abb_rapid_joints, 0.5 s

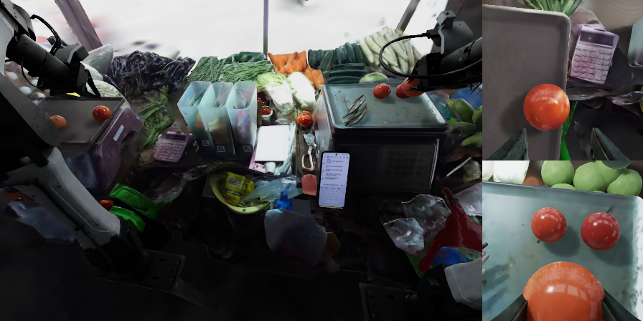R joints -5 92 92 -51 -10 -12, 428 -315 359, 63 12 -77, 19 -98 1, 39. L joints 37 105 114 -77 13 26, 351 522 354, 42 4 -91, 14 -99 2, 43. Camera -77 3 651, 62 16 -77, 16 -98 -7
T_ROB_R: MoveAbsJ [-4.6,92.2,92.2,-50.8,-9.8,-12.5], vmax, fine, tool0;
T_ROB_R: g_MoveTo 39.5;
T_ROB_L: MoveAbsJ [36.7,104.8,113.9,-77.3,12.7,25.8], vmax, fine, tool0;
T_ROB_L: g_MoveTo 43.5;

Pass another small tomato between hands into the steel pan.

T_ROB_R: MoveAbsJ [-7.0,96.1,98.2,-55.8,-5.1,-7.1], vmax, fine, tool0;
T_ROB_R: g_MoveTo 37.5;
T_ROB_L: MoveAbsJ [38.1,107.0,110.5,-74.8,10.2,27.8], vmax, fine, tool0;
T_ROB_L: g_MoveTo 42.7;
